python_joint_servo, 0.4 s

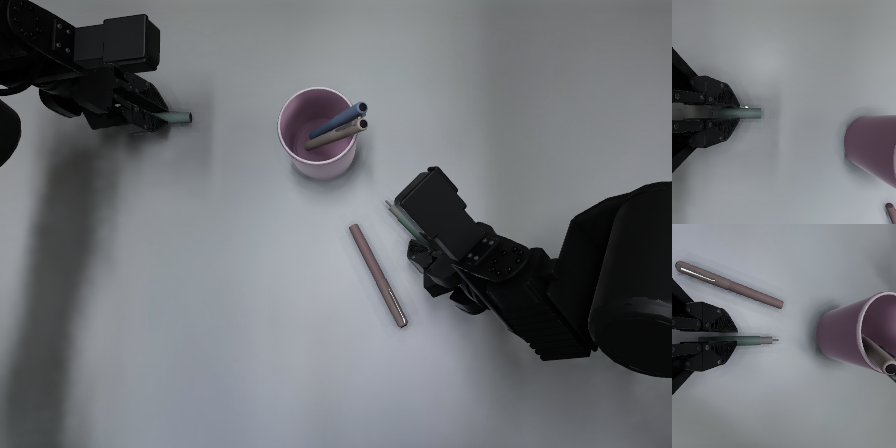R joints -33 -39 55 -111 -77 68 -33, 374 -72 18, 27 27 -92, 69 -72 0, 12. L joints -53 34 -57 -53 -13 8 -72, 537 275 19, 0 -27 -96, -100 -2 0, 16. Camera 301 14 702, 14 4 -99, 0 -100 -4
right.servo_j([-0.580, -0.683, 0.959, -1.938, -1.340, 1.179, -0.581])
right.gripper.move(0.012)
left.servo_j([-0.926, 0.594, -0.994, -0.918, -0.230, 0.147, -1.252])
left.gripper.move(0.016)

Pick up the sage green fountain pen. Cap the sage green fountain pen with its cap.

right.servo_j([-0.598, -0.685, 0.895, -1.977, -1.489, 1.245, -0.678])
right.gripper.move(0.000)
left.servo_j([-0.923, 0.677, -0.978, -1.115, -0.222, 0.199, -1.308])
left.gripper.move(0.000)
